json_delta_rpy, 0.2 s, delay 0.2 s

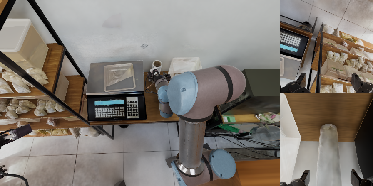R 603 -307 174, 76 -28 -59, 35 94 0, 79. L 381 365 536, 48 1 -88, 1 100 2, 87. Camera 144 19 1018, 40 -17 -90, -39 -92 0

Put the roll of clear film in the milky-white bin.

{"right": {"position": {"x": 0.3, "y": -0.4, "z": 0.0}, "grip": 0.91}}
